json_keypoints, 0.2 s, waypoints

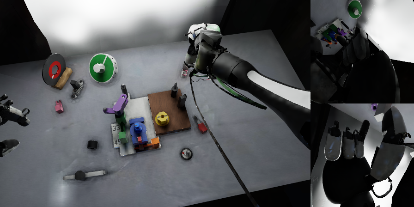R 637 -181 78, 24 45 -86, -89 46 0, 35, tips 43 104 69, 46 44 74, 27 74 4, 40 74 -9, 51 73 -27. L 414 312 186, -22 -64 -74, 79 -56 26, 34, tips 35 -103 70, 35 -43 71, 12 -75 5, 24 -77 -10, 38 -77 -26. Camera 224 18 640, 42 -7 -90, -16 -99 0
{"right": {"points": [608.6, -235.2, 180.9, 661.2, -193.5, 77.8, 612.3, -168.0, 77.8], "thumb": [43.0, 104.0, 69.2], "index": [45.6, 43.6, 74.4], "middle": [26.8, 74.3, 4.5], "ring": [40.2, 74.3, -9.0], "little": [51.4, 72.9, -27.0]}, "left": {"points": [439.9, 389.4, 274.1, 435.2, 297.2, 192.7, 392.8, 327.5, 178.8], "thumb": [34.8, -103.1, 70.4], "index": [35.1, -43.1, 71.5], "middle": [12.3, -74.6, 4.9], "ring": [24.2, -76.5, -9.6], "little": [38.1, -77.5, -25.9]}}

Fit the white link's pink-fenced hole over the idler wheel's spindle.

{"right": {"points": [611.8, -230.6, 176.4, 666.9, -190.2, 73.2, 613.7, -162.3, 73.3], "thumb": [43.0, 103.1, 69.1], "index": [45.6, 44.1, 74.3]}, "left": {"points": [440.5, 390.5, 275.6, 438.7, 296.1, 195.5, 391.1, 329.7, 179.7], "thumb": [34.9, -102.5, 70.3], "index": [35.1, -43.5, 71.3]}}
